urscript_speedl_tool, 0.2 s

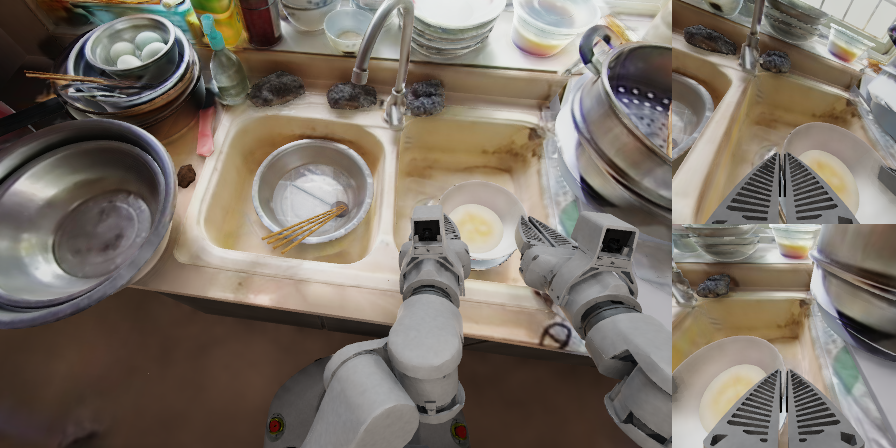R 337 523 242, 13 61 78, 99 -2 -15, 6. L 182 540 263, 29 58 76, 94 -33 -10, 5. Camera 680, -1 91 42, 100 1 0

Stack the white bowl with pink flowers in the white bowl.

speedl(in_tool([-0.064, 0.012, 0.044, 0.04, -0.07, 0.04]), a=5) # right
rq_move(255) # right
speedl(in_tool([-0.055, -0.010, 0.038, 0.09, -0.08, 0.05]), a=5) # left
rq_move(255) # left
